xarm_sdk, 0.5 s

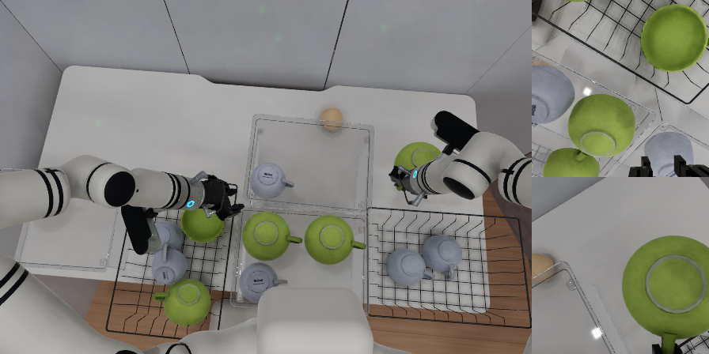R 369 -218 190, 19 -2 -98, -48 -88 -8, 12. L 290 141 241, 18 -46 -87, 86 51 -10, 31. Camera 104 59 1032, 29 3 -96, 9 -100 0
right.set_servo_cartesian([368.5, -217.6, 189.6, -175.6, -10.2, -29.4])
right.set_gripper_position(166)
left.set_servo_cartesian([289.5, 140.5, 240.5, -173.6, 29.1, 123.7])
left.set_gripper_position(423)

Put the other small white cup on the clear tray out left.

right.set_servo_cartesian([380.1, -214.5, 194.4, -175.2, -10.5, -16.7])
right.set_gripper_position(0)
left.set_servo_cartesian([263.6, 197.5, 241.2, -165.9, 28.7, 137.9])
left.set_gripper_position(442)
